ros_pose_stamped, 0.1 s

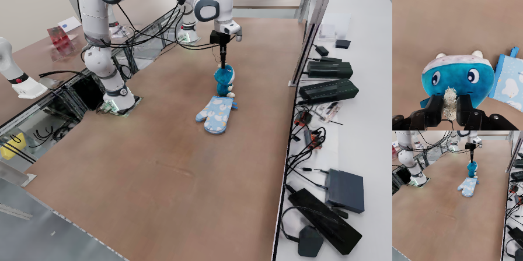R 574 328 192, 0 1 -100, 31 -95 0, 17. Camera 879 -595 730, -34 56 -75, 91 41 -11
pose: {position: {x: 0.5737, y: 0.3276, z: 0.1920}, orientation: {x: -0.987, y: -0.159, z: -0.003, w: 0.003}}
gripper: {position: 0.0174}

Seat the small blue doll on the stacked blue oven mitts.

pose: {position: {x: 0.5723, y: 0.3249, z: 0.2161}, orientation: {x: -0.987, y: -0.159, z: 0.001, w: 0.003}}
gripper: {position: 0.0002}
